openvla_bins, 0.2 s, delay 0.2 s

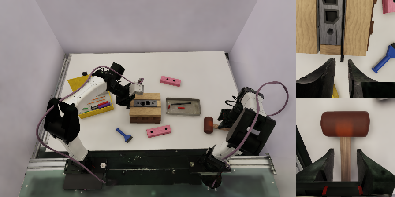R 386 130 945, -2 59 80, 20 -79 58, 45. L -101 22 944, 58 42 70, 5 84 -54, 23. Camera 944, 0 -52 -85

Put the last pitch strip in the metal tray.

128 128 128 128 128 128 126 128 128 129 129 128 128 67
